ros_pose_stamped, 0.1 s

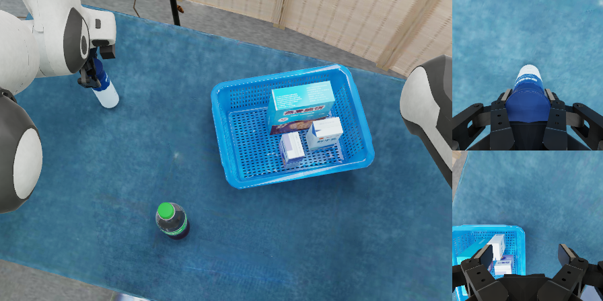R 609 -291 333, 0 0 -100, -89 -46 0, 84. L 609 411 156, 0 0 -100, -92 -39 0, 42. Camera 225 -25 1082, 30 9 -95, 30 -96 0
right_pose: {position: {x: 0.6087, y: -0.2908, z: 0.3328}, orientation: {x: -0.854, y: 0.520, z: 0.001, w: 0.000}}
right_gripper: {position: 0.0845}
left_pose: {position: {x: 0.6090, y: 0.4113, z: 0.1563}, orientation: {x: -0.833, y: 0.553, z: -0.001, w: 0.000}}
left_gripper: {position: 0.0416}

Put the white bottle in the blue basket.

right_pose: {position: {x: 0.6087, y: -0.2908, z: 0.3330}, orientation: {x: -0.854, y: 0.520, z: 0.001, w: 0.000}}
right_gripper: {position: 0.0847}
left_pose: {position: {x: 0.6044, y: 0.4073, z: 0.2308}, orientation: {x: -0.833, y: 0.554, z: 0.001, w: 0.003}}
left_gripper: {position: 0.0019}
